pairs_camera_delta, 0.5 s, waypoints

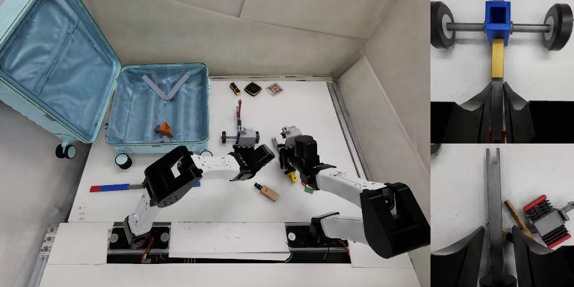R 281 54 920, -15 -31 94, 96 -27 6, 37. L 107 40 929, 0 -45 89, 100 1 0, 14. Camera 850, -1 -51 -86

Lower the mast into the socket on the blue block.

R: position x=-2 y=+0 z=+0 rotation rx=+0.0 ry=-0.7 rz=-0.3 grip=-37 | L: position x=+0 y=+0 z=+0 rotation rx=-0.1 ry=-0.5 rz=+0.1 grip=-14
